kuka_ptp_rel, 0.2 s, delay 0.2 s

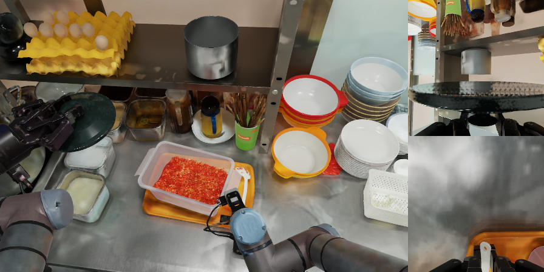R joints 114 -88 147 -169 -99 32, 330 -56 44, 38 -1 -92, 14 99 5, 14. L joints 102 -116 130 -188 -139 5, 381 313 537, 79 -61 -6, 61 79 0, 38. Camera -16 7 957, 60 6 -80, 4 -100 -5

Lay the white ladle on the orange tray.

R: PTP_REL {A1 0.03, A2 0.41, A3 -0.02, A4 -0.43, A5 0.14, A6 -0.46}
R: GRIP(0.4)
L: GRIP(0.2)
